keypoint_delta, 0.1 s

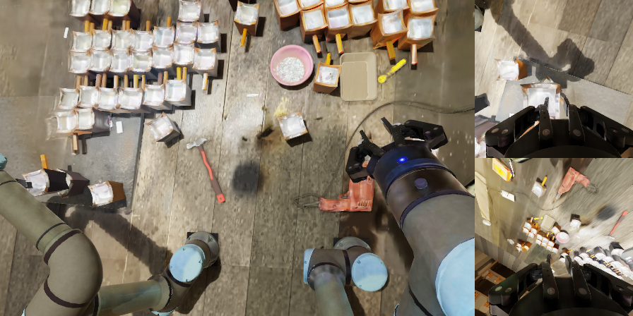R 173 491 83, 1 82 57, -85 31 -43, 35. L -908 902 -21, 4 100 1, -97 4 -24, 35. Camera 1180, -13 99 8, 99 13 0

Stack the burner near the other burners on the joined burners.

R500500500504498502496501498 L501483504501499502492501500
